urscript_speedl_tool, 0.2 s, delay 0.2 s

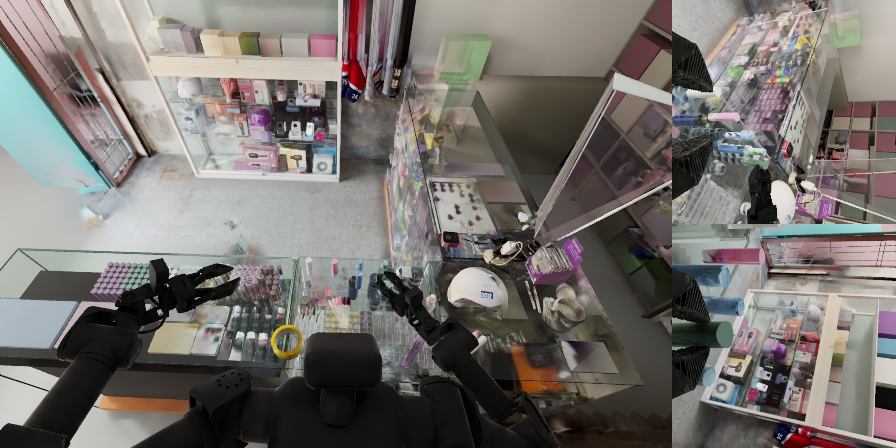R 167 1000 591, -46 18 87, 87 -10 49, 20. L -289 768 456, 74 34 59, 62 0 -78, 39. Camera 1114, 0 77 64, 100 0 0

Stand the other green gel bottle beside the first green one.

speedl(in_tool([-0.012, 0.011, -0.002, -0.04, -0.04, 0.06]), a=5) # right
rq_move(255) # right
speedl(in_tool([0.000, 0.000, 0.000, 0.00, 0.00, 0.00]), a=5) # left
rq_move(148) # left
